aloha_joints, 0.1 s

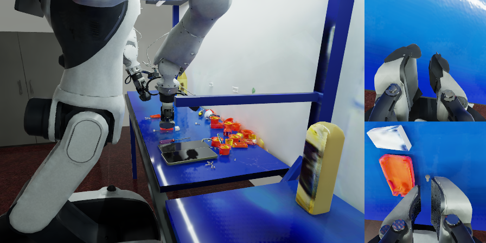R joints 7 -68 -46 -118 96 35 -25, 219 -50 27, 2 19 -98, -16 -97 -20, 9. L joints -48 -23 113 -134 -45 13 28, 196 340 62, 39 -11 -92, 35 -90 25, 8. Camera 29 -947 324, 26 92 -29, 96 -27 1
[-0.842, -0.406, 1.978, -2.334, -0.788, 0.231, 0.490, 0.07, 0.131, -1.188, -0.804, -2.060, 1.670, 0.615, -0.431, 0.08]

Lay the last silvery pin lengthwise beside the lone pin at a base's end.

[-0.842, -0.406, 1.978, -2.334, -0.788, 0.231, 0.490, 0.07, 0.135, -1.229, -0.725, -1.985, 1.843, 0.664, -0.495, 0.08]
